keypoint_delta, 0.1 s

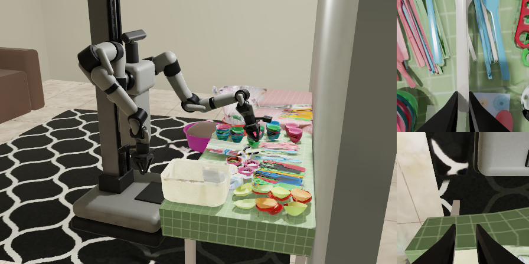R -231 742 1546, 0 100 -1, 35 1 94, 21. L 298 742 1921, 33 93 -13, -37 0 -93, 11. Camera 821, 0 34 94, 100 0 0

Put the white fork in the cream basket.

R500500500502500504499500496 L496495502504500504500500494
